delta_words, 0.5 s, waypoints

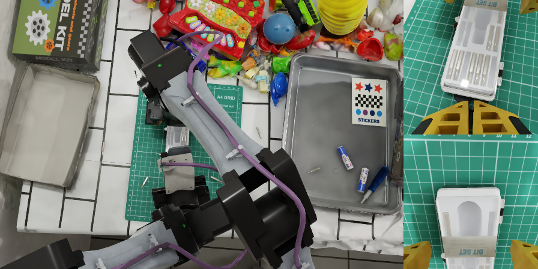R -46 816 215, 0 100 -1, 100 0 -5, 65. L -46 829 106, -12 71 69, 99 1 16, 0. Camera 849, 0 98 22, 100 0 0

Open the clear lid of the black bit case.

R right 0 tipaway 0 close 10 L right 2 down 5 away 3 tipaway 0
